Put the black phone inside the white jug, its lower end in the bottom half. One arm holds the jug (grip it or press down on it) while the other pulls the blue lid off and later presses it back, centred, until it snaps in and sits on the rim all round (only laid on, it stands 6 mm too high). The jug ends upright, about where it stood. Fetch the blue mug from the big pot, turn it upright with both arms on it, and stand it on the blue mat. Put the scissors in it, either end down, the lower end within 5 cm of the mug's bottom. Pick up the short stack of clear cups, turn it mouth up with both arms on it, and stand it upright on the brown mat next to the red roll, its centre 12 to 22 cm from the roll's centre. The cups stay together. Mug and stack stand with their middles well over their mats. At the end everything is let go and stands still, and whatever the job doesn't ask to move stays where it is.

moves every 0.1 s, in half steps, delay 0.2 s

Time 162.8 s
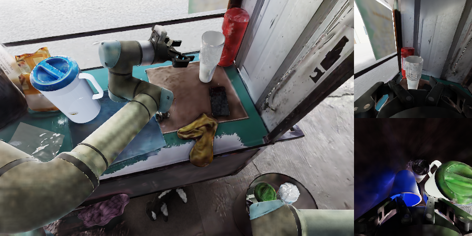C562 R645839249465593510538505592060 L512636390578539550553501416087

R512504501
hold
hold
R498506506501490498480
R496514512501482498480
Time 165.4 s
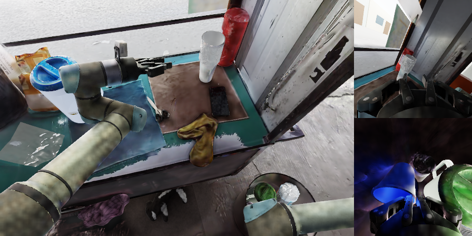C562 R646848254465594499506503600009 L488629363584524549554450432050

R502442504 L392470385454484451500
R504400508 L394468383454484451500
R504382511 L392470385454484451500
R507356521 L394470386454482451500
R507348526 L392470385454482451500
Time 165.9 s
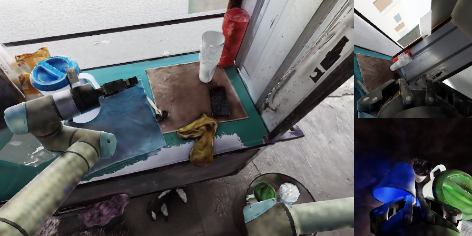C562 R647833255465594499506503600009 L464622337584510554534414463050

R507340526 L404472396459484455500
R505338522 L412476405462486457500
R504334514 L435482431471490469500
R504334508 L448488446477492477500
R498334503501498498492 L476494476490496490500
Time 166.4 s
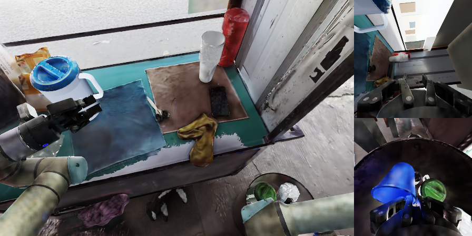C562 R648798260465594499506503600009 L443616314578501562504400495050

R493334502502496497492 L487498490497498495500
R477338507506486492492
R466340511507478488492
R442348518512466481492
R433352521516460480492
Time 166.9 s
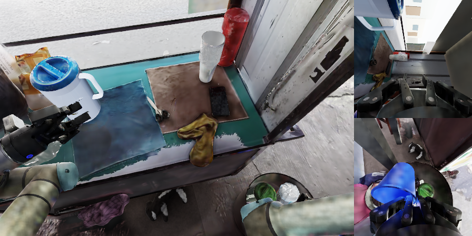C562 R645761261469595500499500600009 L440615311578500563500400499050

R415362524520450475492
R407368528521444473492
R397374531522440469492
R397378531524438470492
R394378531525438469492
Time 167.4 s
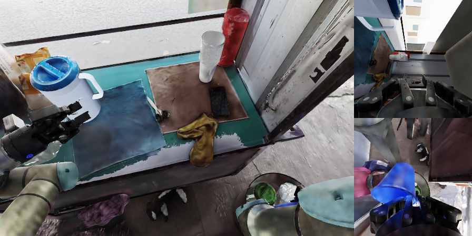C562 R626729266487599505461490592009 L440615311578500563500400500050

R393380533525436469492
R389380535526436467492
R389382535526436467492
R388382536527436465492
R388384536527434465492
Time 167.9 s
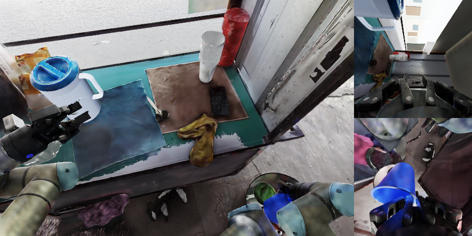C562 R602702274505597523420490559009 L440615311578500563500400500050

R383386538528432464492
R383388538530432465492
R379390540531432464492
R379392540531434464492
R377398540533434462492
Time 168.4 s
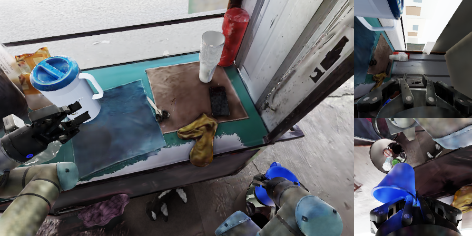C562 R573675283512584552401510505009 L440615311578500563500400500050

R377402540533434465492
R375408542534434463492
R374410543537436463492
R374418543538438461492
R374422543540438463492
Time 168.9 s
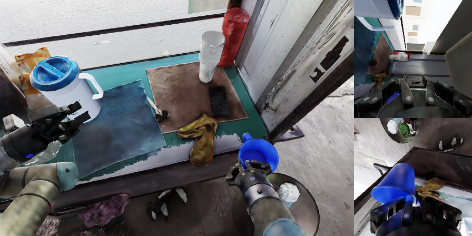C562 R545653293500564577417543465009 L440615311578500563500400500050

R373430545541440464492
R370434545546440465492
R369442547547444466492
R366448547550444466492
R365460549553446468492
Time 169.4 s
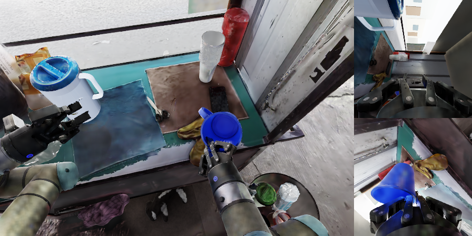C562 R519638302478540589450574454009 L440615311578500563500400500050

R365464549555446469492
R364472550556448471492
R364474550558450472492
R373484548555454475492
R381488544553456478492
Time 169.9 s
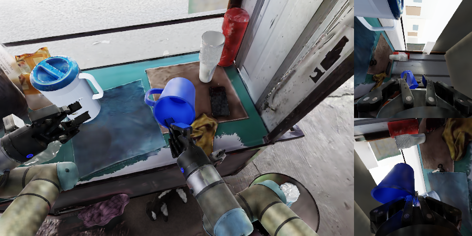C562 R489630313448511585485597479009 L440615311578500563500400500050

R414494534538468484492
R436496526529478489492
R473498512512490494492
R488500506505496497492
hold
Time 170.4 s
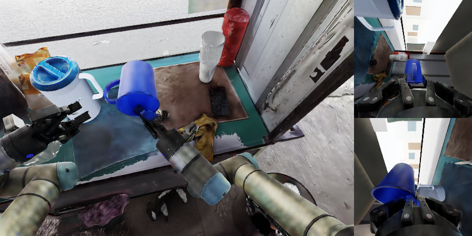C562 R470628320430495571499600506009 L440615311578500563500400500050

hold
hold
hold
L518498516499500504500
L534494534499502507500
L560492553499502507500
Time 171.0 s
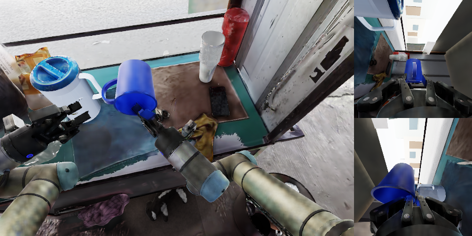C562 R470628320429495571500600506009 L440616312577500563500400500050

L568494559501502506500
L564500551
L549502538
L525502517
L512500507
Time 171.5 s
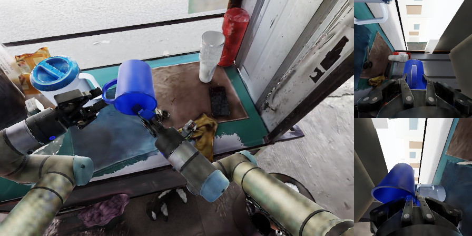C562 R470628320429495571500600506009 L453615323578504563504400500050

hold
hold
L501498498500500500460
L501498498500500500460
L501498498500500500460
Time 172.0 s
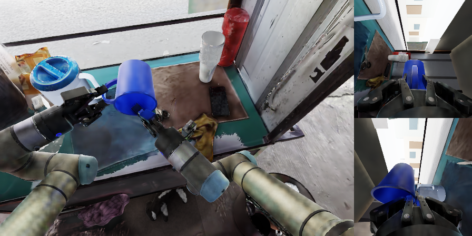C562 R470628320429495571500600506009 L454615324578504563504400500040

L500500500500500500468
R492514497487498497492 L493516502487500497481
R488528493474498497492 L486532504474498495481
R480544487457498494492 L476552504458498492481
R477548484451498492492 L475560503451496492490
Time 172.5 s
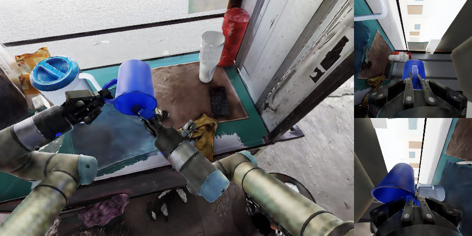C562 R469630320429501570501600499009 L454617324578507562503400507019

R475548483445496489492 L470566502445498489490
R477546484445496489492 L472566501445496489490
R476544481443496491492 L471566498445498489490
R478542483445496489492 L472564496445496489490
R475538483445496492492 L472562496445496489490
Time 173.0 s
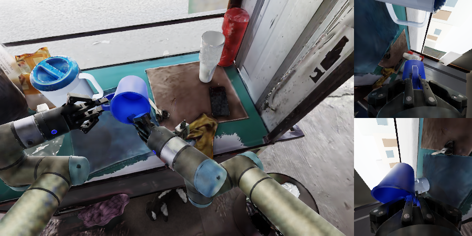C562 R464641316429534561508591459009 L447632325577526557495412547019

R477534484446496491492 L474560495445496489490
R477532484443498491492 L472558493443496491490
R477530484445496489492 L475558490445498489490
R476528486443496491492 L473556489445496489490
R476528489445496489492 L473556489446496491490
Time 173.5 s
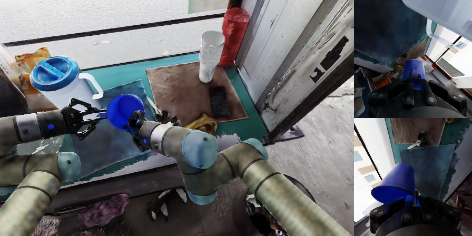C562 R459649312431562538516564425009 L442646323579543544488441580019

R475524490445496492492 L473554489446496491490
R477526494446498491492 L475554490446498491490
R478530495449498493492 L477556490449496490490
R480532497453498491492 L479558491452496493490
R484544498464498494492 L483562492464498494490
